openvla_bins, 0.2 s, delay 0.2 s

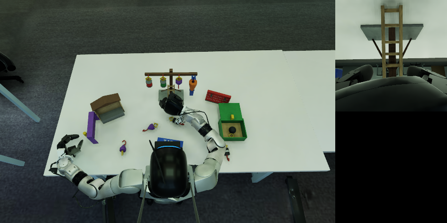R 20 -65 1033, 2 -45 89, -100 -1 1, 50, tips -31 56 130, -32 114 125, -56 44 53. L -436 135 975, 68 -62 39, -74 -58 35, 29, tips 24 64 122, 29 104 124, 53 41 49. Camera 995, -2 -48 -88

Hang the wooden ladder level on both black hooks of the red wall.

128 128 128 128 128 128 147 128 128 128 128 128 128 128 128 128 128 128 128 128 128 128 91 128 128 128 128 128 128 128 128 128
